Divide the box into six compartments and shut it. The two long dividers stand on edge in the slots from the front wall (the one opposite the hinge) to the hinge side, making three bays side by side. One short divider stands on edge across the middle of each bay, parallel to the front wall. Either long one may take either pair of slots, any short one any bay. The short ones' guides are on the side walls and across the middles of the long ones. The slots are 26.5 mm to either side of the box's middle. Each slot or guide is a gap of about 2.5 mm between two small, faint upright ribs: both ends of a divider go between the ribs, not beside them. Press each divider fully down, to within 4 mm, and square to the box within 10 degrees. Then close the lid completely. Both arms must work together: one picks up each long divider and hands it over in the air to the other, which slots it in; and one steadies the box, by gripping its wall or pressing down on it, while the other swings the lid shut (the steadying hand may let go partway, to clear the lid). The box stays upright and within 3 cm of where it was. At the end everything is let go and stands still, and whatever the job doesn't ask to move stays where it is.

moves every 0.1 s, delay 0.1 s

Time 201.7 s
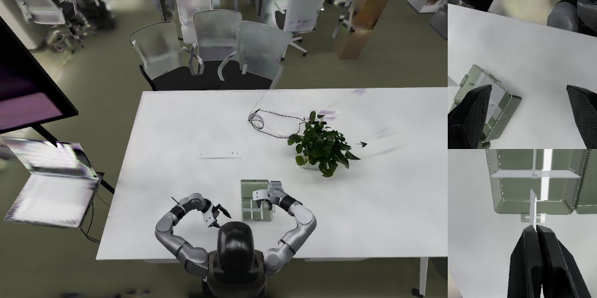C556 R556766344502600496504504600001e574705309 L501760319572558462430554452064e440726306

R504503504502501498500
R503505503502501498500
R502507502502500498500
R501506501
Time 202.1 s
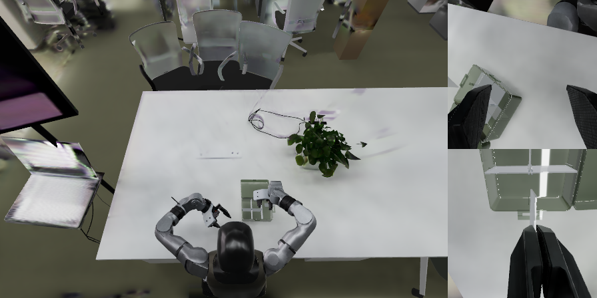C556 R556767345503600498505502600001e574706310 L501760319572558462430554452064e440726306

R501504501
R501502501
hold
hold
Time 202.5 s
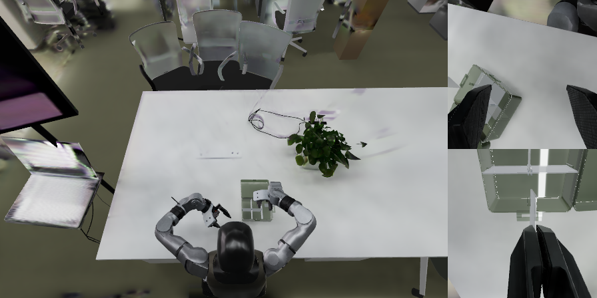C556 R556768345503600498504502600001e574706310 L501760319572558462430554452064e440726306

hold
hold
hold
hold
hold
